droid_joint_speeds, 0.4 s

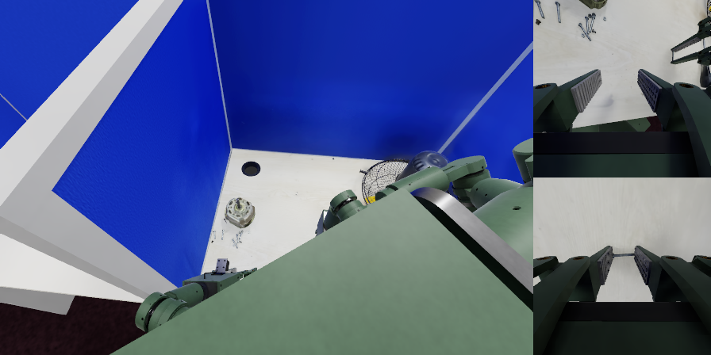R joints 125 -53 3 121 36 -86 32, 256 -310 17, 0 0 -100, -79 62 0, 34. L joints -65 -118 154 -99 25 79 -18, 303 -77 79, 18 -50 -85, -54 -77 34, 56. Torso joints 270. Base. Head -30 55. Camera 106 -34 828, 50 -29 -82, -49 -87 1

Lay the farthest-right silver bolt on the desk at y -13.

[0.00, 0.00, 0.00, 0.00, 0.00, 0.00, 0.00, 0.48, 0.00, 0.00, 0.00, 0.00, 0.00, 0.00, 0.00, 0.34, 0.000, 0.000, 0.000, 0.000, 0.00, 0.00]
